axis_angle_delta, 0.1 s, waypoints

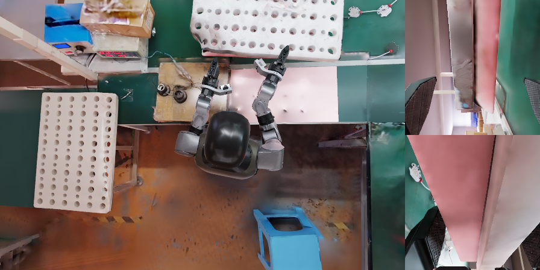R 403 -148 179, 97 -26 -3, 3 0 100, 58. L 323 96 174, 99 -13 -3, -3 0 -100, 82. Camera -1 -5 1076, 5 12 -99, 17 -98 -11

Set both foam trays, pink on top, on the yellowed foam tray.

right position: 0.0 -0.1 0.2; rotation: -0.18 -0.95 -0.24 0.5; gripper: 1.7
left position: 0.1 -0.8 0.4; rotation: -0.41 -0.75 -0.52 0.9
